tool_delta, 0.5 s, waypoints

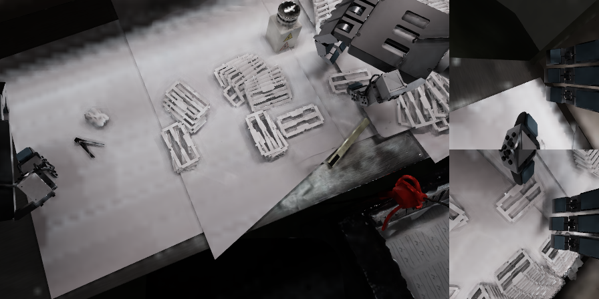R 245 503 311, 18 97 15, 27 9 -96, 58, tips -108 -59 135, -120 -125 135, -94 -143 136, -71 -163 128. L -335 433 148, -45 86 25, -59 -49 64, 43, tips -108 65 132, -109 113 132, -85 132 132, -61 151 125. Camera 547, 0 96 29, 100 0 0

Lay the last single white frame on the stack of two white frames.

R497502502501502501499t500500500i500500500m500500500r501501500 L500500500500500500499t500500500i500500500m500499500r500500500
